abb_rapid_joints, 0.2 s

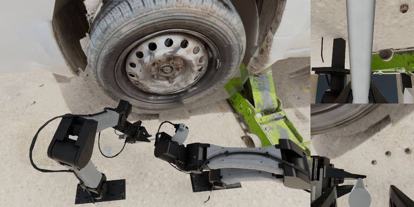R joints 73 59 31 -25 38 93, 171 -36 276, 72 29 -63, -26 -73 -64, 55. L joints -22 99 47 -35 50 -95, 201 31 197, -26 -72 -65, 95 -33 -1, 16. Camera -103 7 993, 53 -3 -85, -9 -100 -2
T_ROB_R: MoveAbsJ [73.4,58.7,31.0,-24.5,37.5,92.9], vmax, fine, tool0;
T_ROB_R: g_MoveTo 55.2;
T_ROB_L: MoveAbsJ [-21.9,98.9,47.0,-35.3,49.7,-94.5], vmax, fine, tool0;
T_ROB_L: g_MoveTo 15.9;

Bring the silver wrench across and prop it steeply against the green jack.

T_ROB_R: MoveAbsJ [71.7,60.9,30.3,-20.6,34.8,90.6], vmax, fine, tool0;
T_ROB_R: g_MoveTo 54.5;
T_ROB_L: MoveAbsJ [-21.9,98.8,47.0,-35.3,49.7,-94.5], vmax, fine, tool0;
T_ROB_L: g_MoveTo 0.0;
